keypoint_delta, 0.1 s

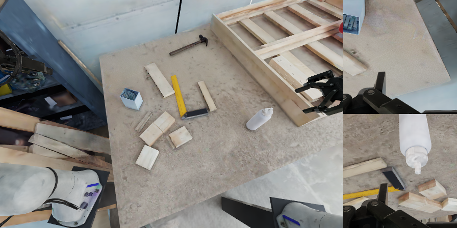R 451 436 276, -57 82 8, -14 0 -99, 88. L -485 299 352, 7 88 48, -99 0 13, 88. Camera 684, -6 88 48, 100 7 0

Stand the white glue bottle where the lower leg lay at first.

R500500500500500505499500496
